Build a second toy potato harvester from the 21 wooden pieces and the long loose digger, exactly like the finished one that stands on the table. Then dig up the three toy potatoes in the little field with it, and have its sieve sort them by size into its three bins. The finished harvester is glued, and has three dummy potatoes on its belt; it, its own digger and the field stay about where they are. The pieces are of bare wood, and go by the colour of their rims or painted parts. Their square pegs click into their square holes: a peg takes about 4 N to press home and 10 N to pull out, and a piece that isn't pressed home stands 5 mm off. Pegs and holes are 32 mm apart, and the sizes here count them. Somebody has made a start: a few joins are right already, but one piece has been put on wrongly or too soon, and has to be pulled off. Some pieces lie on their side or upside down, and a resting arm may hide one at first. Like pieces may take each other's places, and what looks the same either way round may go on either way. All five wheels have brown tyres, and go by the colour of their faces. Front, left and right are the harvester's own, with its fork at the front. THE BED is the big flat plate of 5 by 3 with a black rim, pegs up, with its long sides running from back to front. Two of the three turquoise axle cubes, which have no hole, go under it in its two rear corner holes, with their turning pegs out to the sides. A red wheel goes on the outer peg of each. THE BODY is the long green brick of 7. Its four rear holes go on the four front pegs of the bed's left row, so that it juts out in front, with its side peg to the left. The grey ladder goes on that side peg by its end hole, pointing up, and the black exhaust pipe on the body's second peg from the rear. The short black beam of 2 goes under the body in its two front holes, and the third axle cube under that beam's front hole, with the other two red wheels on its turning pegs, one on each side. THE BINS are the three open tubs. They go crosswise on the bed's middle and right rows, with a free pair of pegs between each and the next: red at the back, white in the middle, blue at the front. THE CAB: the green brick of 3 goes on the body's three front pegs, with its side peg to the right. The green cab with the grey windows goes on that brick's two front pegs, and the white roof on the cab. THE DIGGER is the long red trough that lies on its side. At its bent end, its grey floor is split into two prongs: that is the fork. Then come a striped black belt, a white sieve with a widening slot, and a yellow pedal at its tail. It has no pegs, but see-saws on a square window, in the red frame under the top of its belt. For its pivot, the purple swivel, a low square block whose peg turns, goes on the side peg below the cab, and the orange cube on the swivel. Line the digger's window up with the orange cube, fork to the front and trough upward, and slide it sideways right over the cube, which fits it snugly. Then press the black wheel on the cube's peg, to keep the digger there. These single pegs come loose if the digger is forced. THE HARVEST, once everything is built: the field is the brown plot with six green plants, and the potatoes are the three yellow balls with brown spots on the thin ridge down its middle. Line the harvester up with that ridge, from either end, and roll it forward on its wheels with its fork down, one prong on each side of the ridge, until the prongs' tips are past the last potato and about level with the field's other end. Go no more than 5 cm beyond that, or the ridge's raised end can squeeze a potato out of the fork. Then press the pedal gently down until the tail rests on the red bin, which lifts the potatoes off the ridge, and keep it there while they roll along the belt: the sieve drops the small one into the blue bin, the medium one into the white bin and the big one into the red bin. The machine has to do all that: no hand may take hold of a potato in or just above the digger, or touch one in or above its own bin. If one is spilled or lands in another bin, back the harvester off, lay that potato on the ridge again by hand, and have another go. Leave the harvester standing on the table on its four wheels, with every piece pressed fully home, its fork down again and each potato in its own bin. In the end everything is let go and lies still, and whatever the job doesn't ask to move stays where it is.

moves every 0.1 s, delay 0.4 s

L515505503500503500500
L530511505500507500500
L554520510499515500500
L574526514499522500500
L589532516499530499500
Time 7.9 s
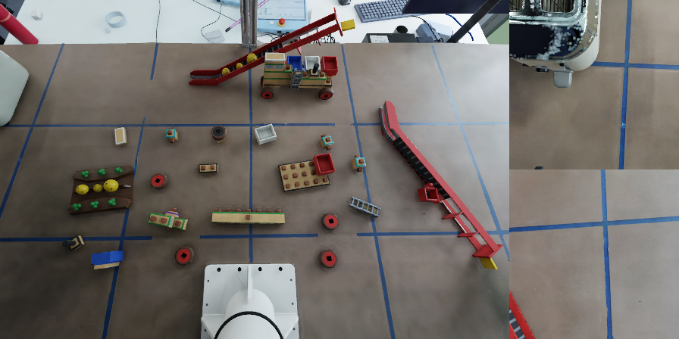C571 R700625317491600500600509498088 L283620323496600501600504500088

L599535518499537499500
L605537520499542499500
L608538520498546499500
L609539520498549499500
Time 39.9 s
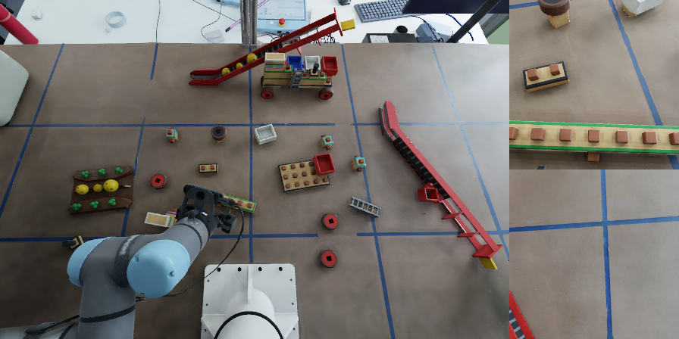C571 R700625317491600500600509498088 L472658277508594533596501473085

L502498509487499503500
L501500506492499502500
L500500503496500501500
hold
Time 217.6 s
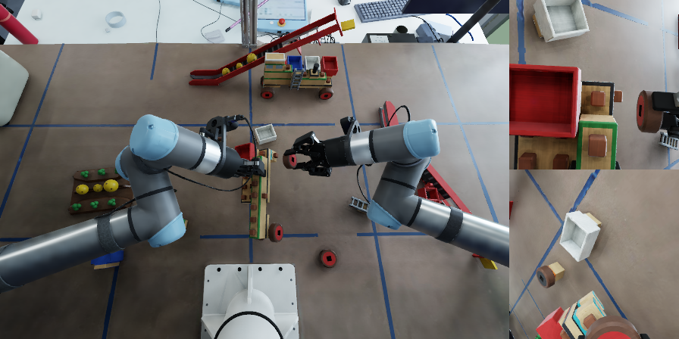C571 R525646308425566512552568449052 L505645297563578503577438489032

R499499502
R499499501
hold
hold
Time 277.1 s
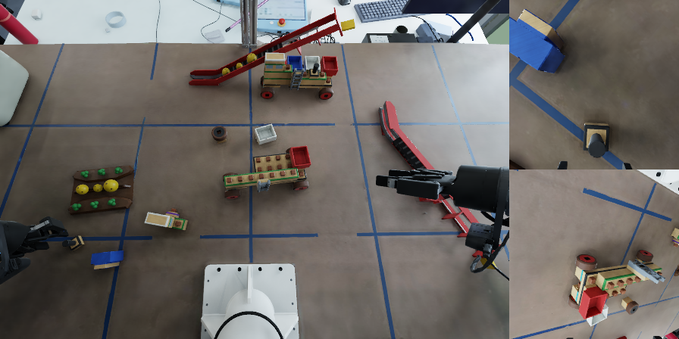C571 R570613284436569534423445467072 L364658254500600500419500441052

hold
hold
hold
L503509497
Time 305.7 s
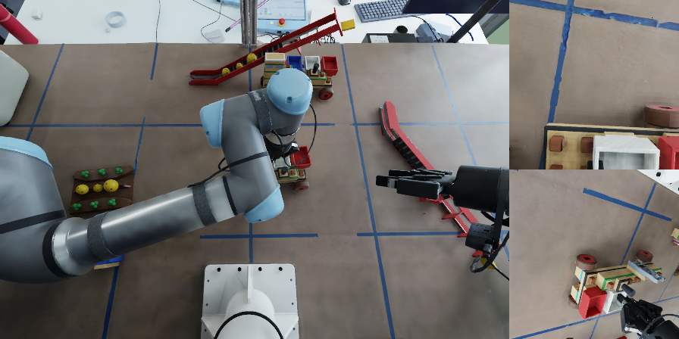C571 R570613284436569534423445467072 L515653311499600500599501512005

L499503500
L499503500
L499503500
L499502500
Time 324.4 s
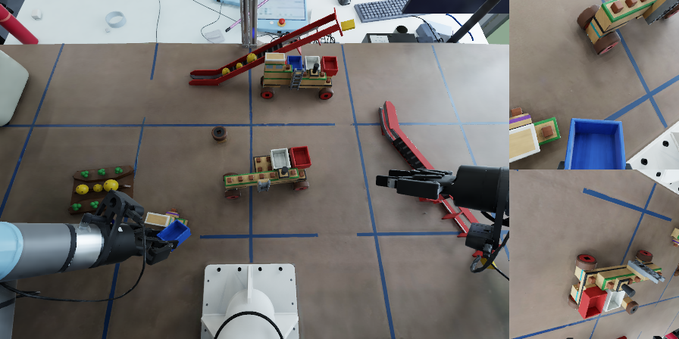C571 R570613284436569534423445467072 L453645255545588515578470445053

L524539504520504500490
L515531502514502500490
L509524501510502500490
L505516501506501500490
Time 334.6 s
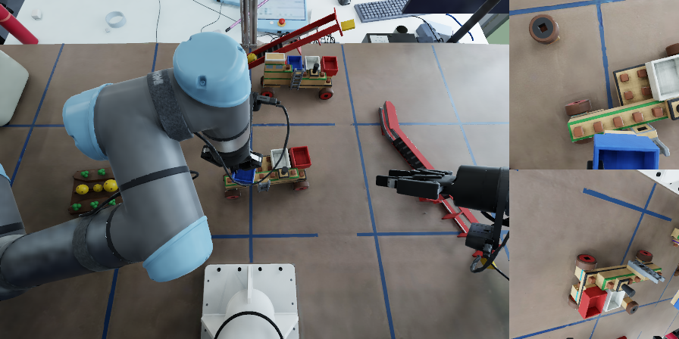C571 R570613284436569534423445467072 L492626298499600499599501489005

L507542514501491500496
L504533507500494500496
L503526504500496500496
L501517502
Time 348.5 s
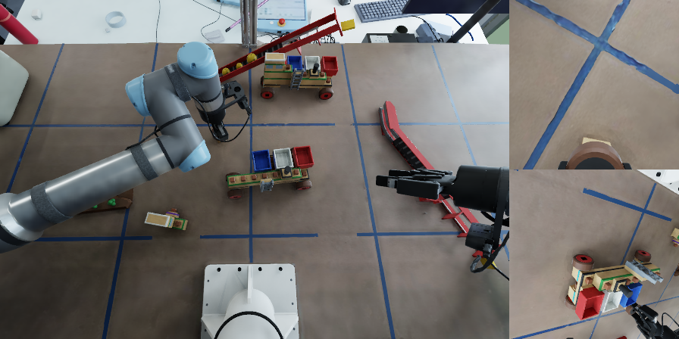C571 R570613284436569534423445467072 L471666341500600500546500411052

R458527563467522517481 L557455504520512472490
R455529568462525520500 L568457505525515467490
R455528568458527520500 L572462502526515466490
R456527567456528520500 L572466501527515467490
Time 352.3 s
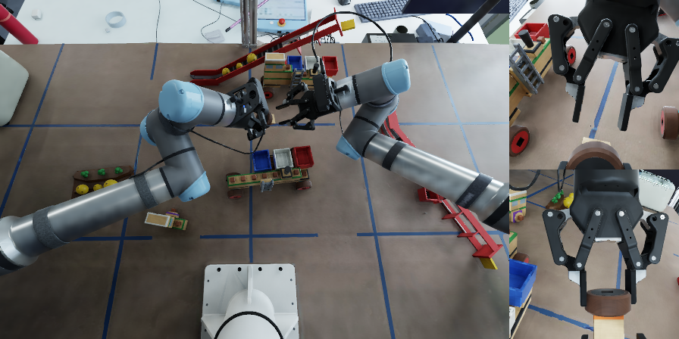C571 R518646343419558504482469594046 L510644342557575535528522407052

R494504498500501500460
R497503498500501500460
R498502498500501500460
R498502498
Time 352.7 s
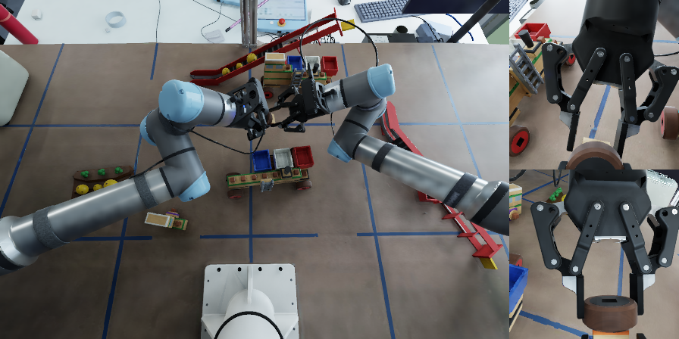C571 R513649343419558504482469594046 L510644342557575535528522407052

R500502499500500500462
R500501499500500500469
R501501500500500500469
R501500500500500500469
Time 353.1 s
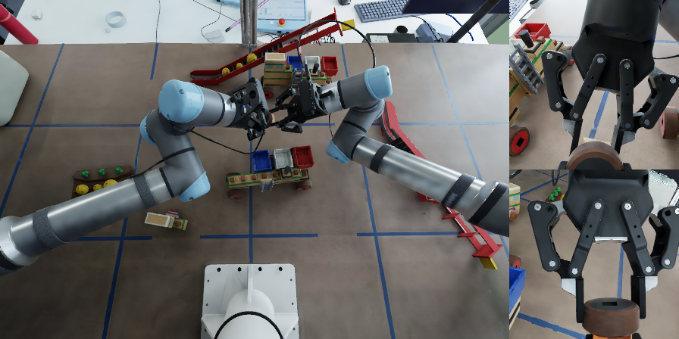C571 R512649343419558504483469594032 L509644342556575535528522407052

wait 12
R501502501
R502503501
R503504502
R503505502
R504506503
R504507503
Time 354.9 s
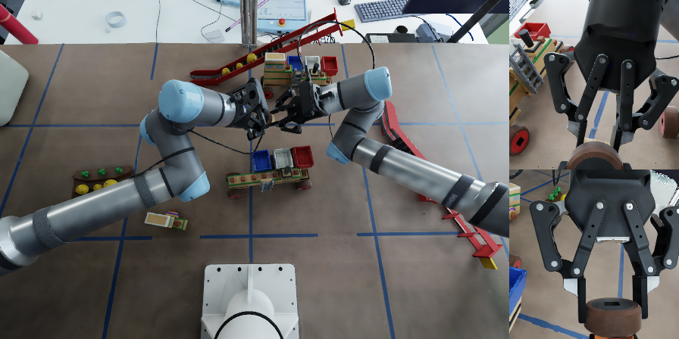C571 R512649343418558504483469594032 L509644342557575535528522407052

R503506503
R503506503
R504508504
R505508505
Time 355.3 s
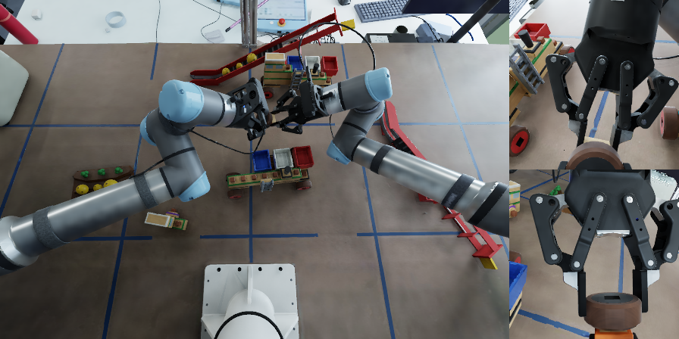C571 R513650343419558505483469594032 L510644342557575535528522407052

R506509506
R507509506
R505507505
R503504504
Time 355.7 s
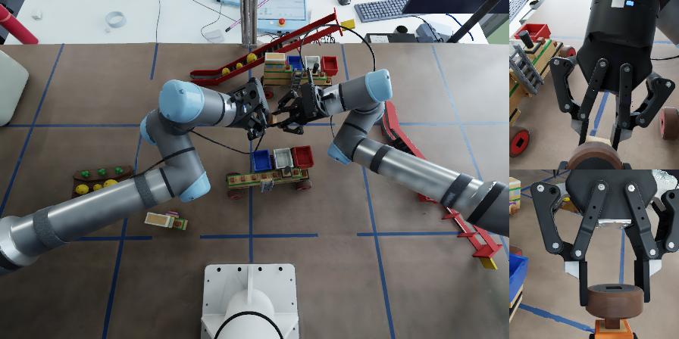C571 R515653344419558504483469594032 L510644342557575535528522407052

R501502503
R500500502
R499499502
R499498501
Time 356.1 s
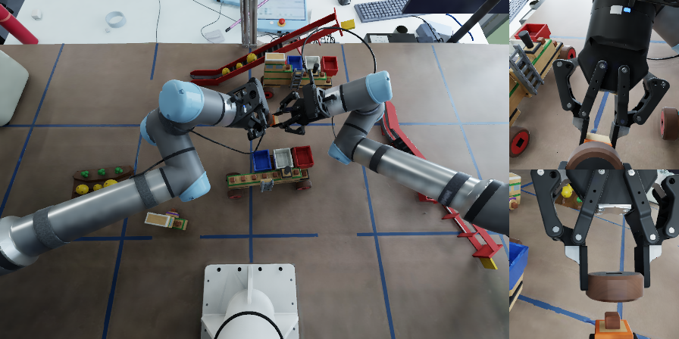C571 R516655345419558504483469594032 L510644342557575535528522407052

R499498501
hold
hold
hold
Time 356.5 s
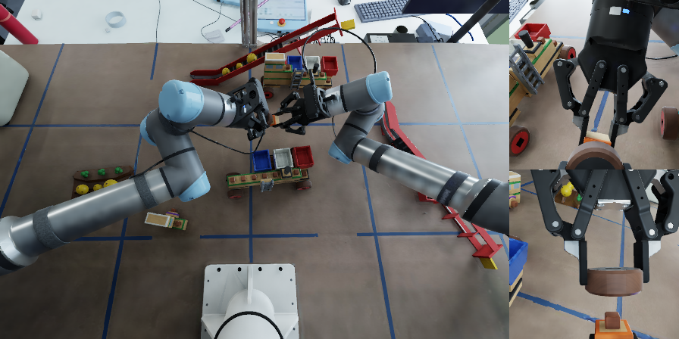C571 R517655345419558504483469594032 L510644342557575535528522407052

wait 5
L493495487500502503490
L486489475500504505490
L473487453501508511490
L464486434501512515490
L455490418501516521490
L450493409500520524490
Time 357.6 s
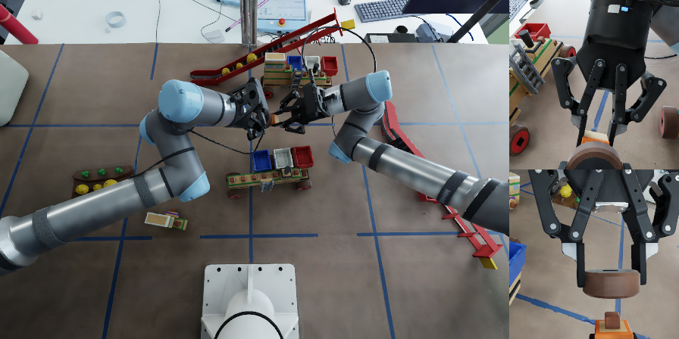C571 R516655346419558505483469594032 L509644342556575535528523407052

L446499404499524528490
L444503401498527529490
L443509400497530530490
L443514400496531530490
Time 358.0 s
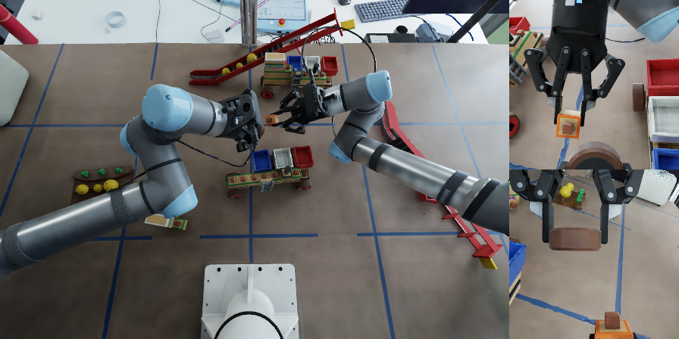C571 R516655346419558505483469594032 L500641326549582530514526405052

L444523401494532529490
L445531403493532528490
L449542412492530525490
L454551419492528523490
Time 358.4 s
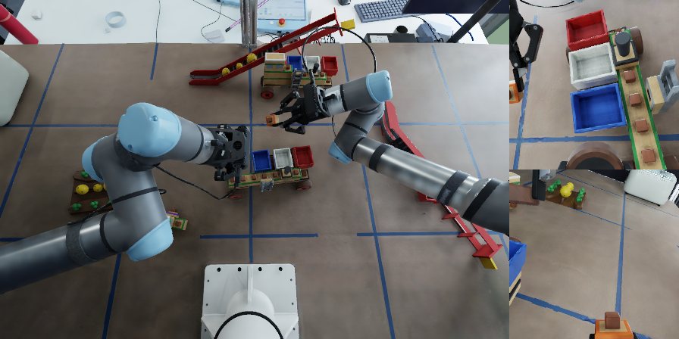C571 R516655346419558505483469594032 L487642302533592519486525404052

L463555435493523518490
L471558448493520515490
L480551464495515511490
L485547476496511508490
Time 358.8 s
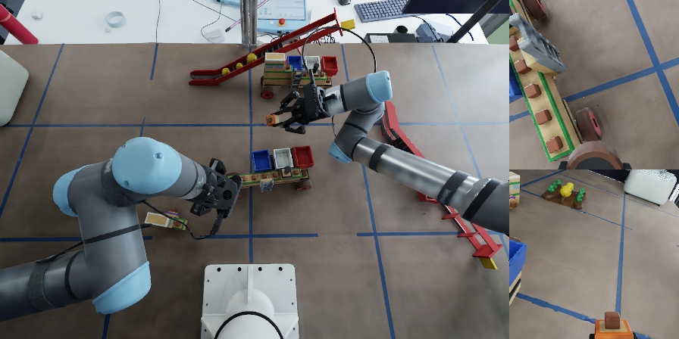C571 R517655346419558505483469594032 L474650280514599508458513410052

L491537485497507506490
L494530491498505504490
L497521494498503503490
L499513496
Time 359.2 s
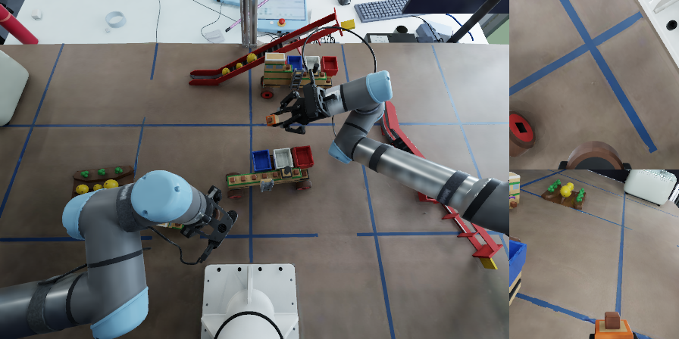C571 R517655346419558505483469594032 L468662269504600501444503417052

L500508497
L500505498
L501503498
L501502498
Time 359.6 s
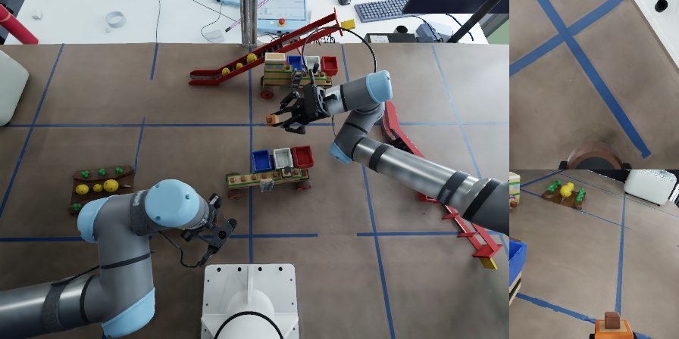C571 R517655346419558505483469594032 L466668267500600500441500420052

L501502499
hold
hold
hold
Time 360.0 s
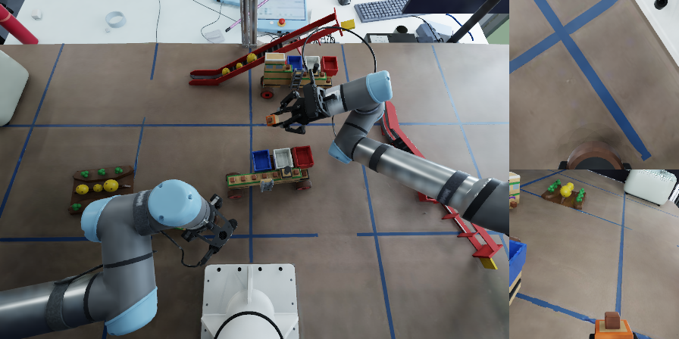C571 R517655346419558505483469594032 L466669267500600499440499420052

hold
hold
hold
L499506500
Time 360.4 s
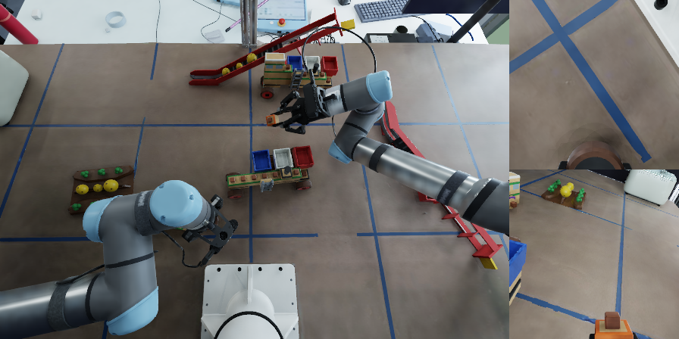C571 R517655346419558505483469594032 L467670267500600499440499420052

L499513500
L499513500
L498513500
L498509500
L498505500
L499503500
L499502500
hold
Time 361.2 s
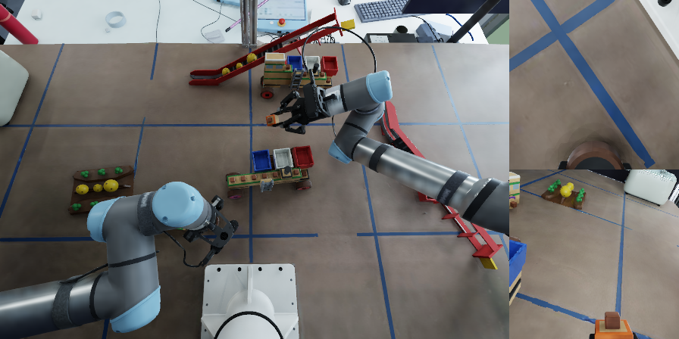C571 R517655346419558505483469594032 L467673267500600499440499420052

hold
hold
hold
hold
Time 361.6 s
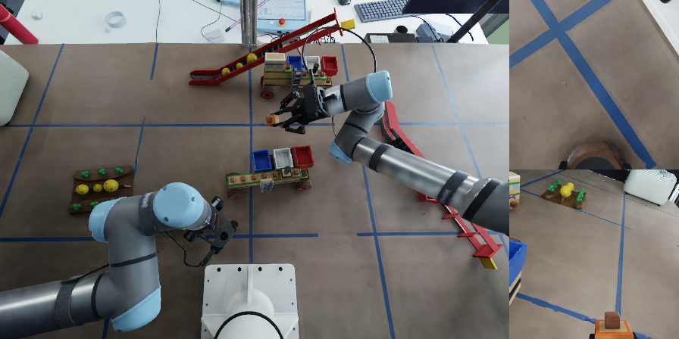C571 R517655346419558505483469594032 L466673266500600499440499420052

L500499500501500499521
L500499500501500499521
L500499500501500499521
L501498500500500499521
L501498500500500500518
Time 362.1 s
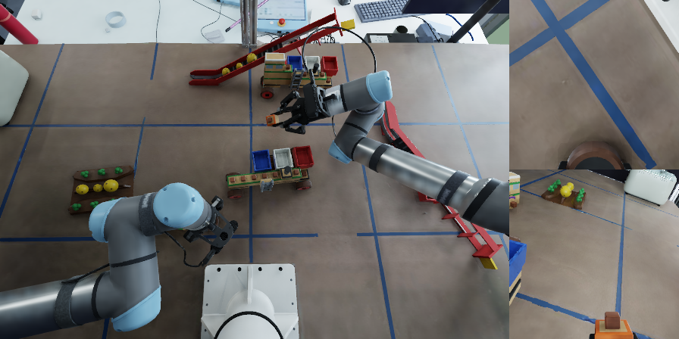C571 R517655346419558505483469594032 L466674266500600499440499420052

hold
hold
hold
hold
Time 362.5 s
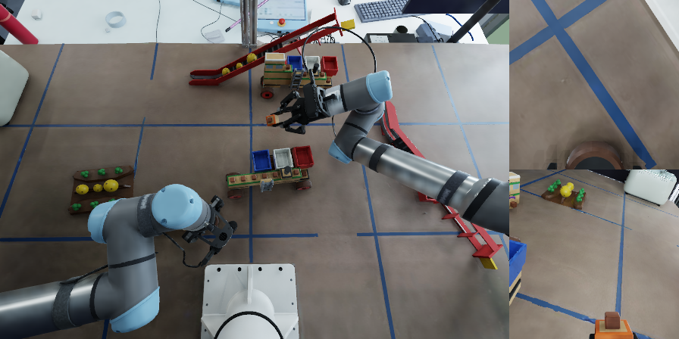C571 R517655346419558505483469594032 L466674267500600500440500420073

hold
hold
hold
hold
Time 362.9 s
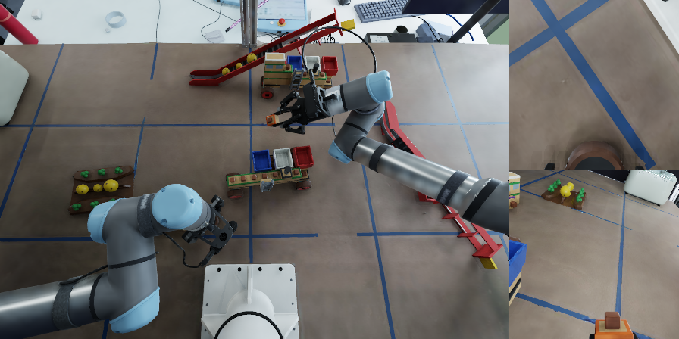C571 R517655346419558505483469594032 L466673266500600499440500420073

L500491501
L500481501
L499468501500500500480
L499458501500499500480
L493442501500494500480
L487428501500490500490
L469423501500484500491
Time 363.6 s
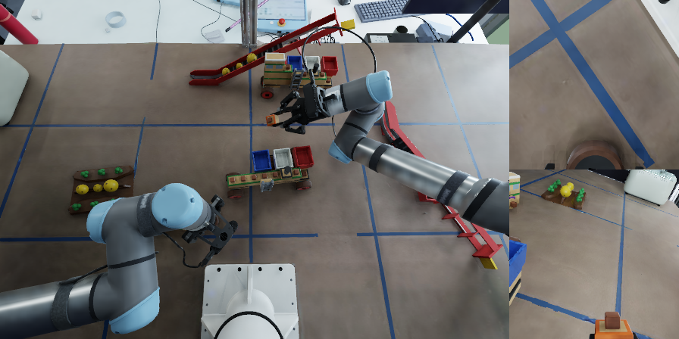C571 R517655346419558505483469594032 L466671266500600499440499420073

L453421502500480500500
L433436502500477500500
L417450503500475501500
L411471503500475501500
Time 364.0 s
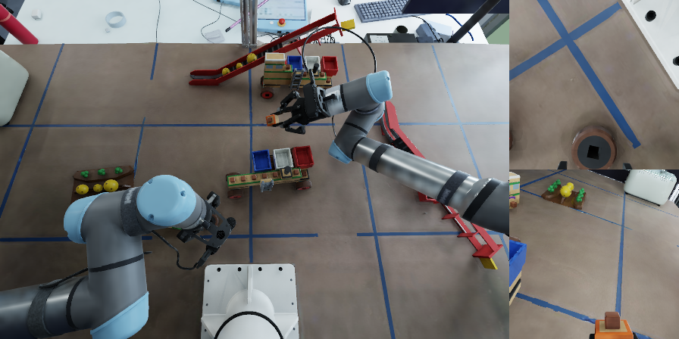C571 R517655346419558505483469594032 L465656267500600499444499417053

L409488503500476501500
L421504503500480500500
L433516502500483500500
L451522502500488500500
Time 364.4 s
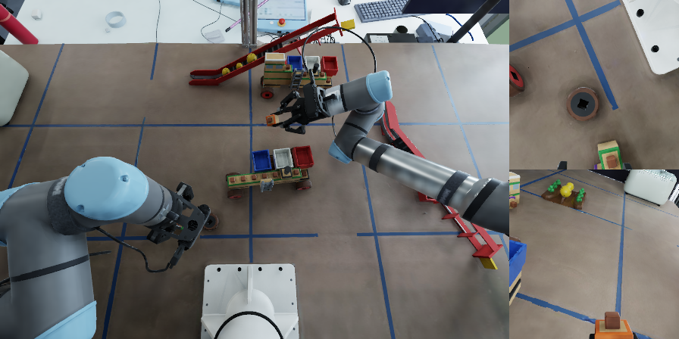C571 R517655346419558505483469594032 L448642267500600499461499408053

L466524501500491500500
L478524501500494500500
L486522500500495500500
L492516500500497500500
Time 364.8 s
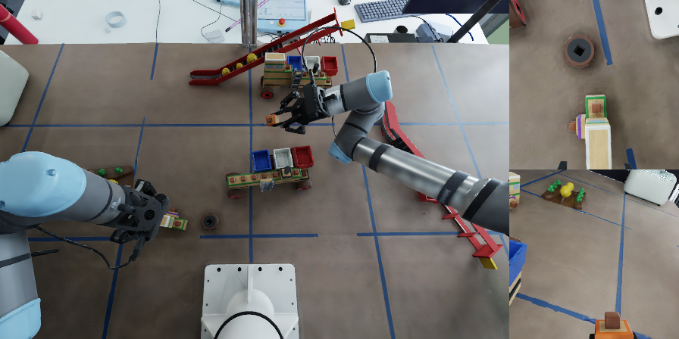C571 R517655346419558505483469594032 L430643268500600499477499403053

L495511500
L497507499
L498504499
L498503499
